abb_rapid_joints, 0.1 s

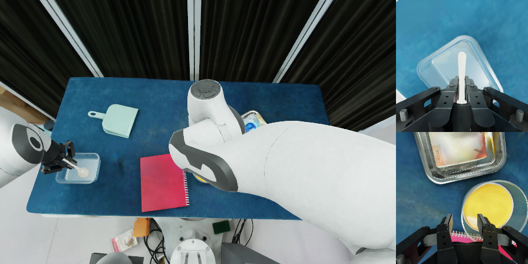R joints 20 14 9 -132 -3 140 51, 438 -7 103, -9 -4 -100, -90 -42 10, 40. L joints 29 8 5 -148 -9 146 -67, 343 465 72, -9 -15 -99, 89 -46 -1, 8. Camera 192 13 832, 38 0 -92, 8 -100 3
T_ROB_R: MoveAbsJ [20.1,14.0,9.1,-132.2,-2.9,140.5,51.0], vmax, fine, tool0;
T_ROB_R: g_MoveTo 39.8;
T_ROB_L: MoveAbsJ [28.6,7.7,4.8,-148.0,-8.7,146.4,-66.7], vmax, fine, tool0;
T_ROB_L: g_MoveTo 7.9;

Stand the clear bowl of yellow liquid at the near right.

T_ROB_R: MoveAbsJ [20.2,14.3,9.1,-131.6,-2.9,140.1,51.1], vmax, fine, tool0;
T_ROB_R: g_MoveTo 39.7;
T_ROB_L: MoveAbsJ [29.1,7.5,4.4,-148.0,-10.0,146.2,-65.0], vmax, fine, tool0;
T_ROB_L: g_MoveTo 0.3;
